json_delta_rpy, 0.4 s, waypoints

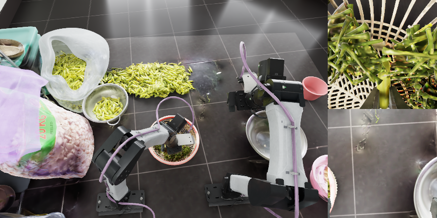R 274 -271 310, 46 0 -89, 1 -100 0, 90. L 218 -31 22, 3 -27 -96, -99 -12 0, 8. Camera -81 35 892, 52 -2 -86, -7 -100 -2

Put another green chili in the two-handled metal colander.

{"right": {"position": {"x": 0.1, "y": 0.0, "z": 0.2}}, "left": {"position": {"x": -2.7, "y": 7.2, "z": 6.0}, "rotation": {"roll": 0.3, "pitch": 0.8, "yaw": 0.0}, "grip": 0.03}}
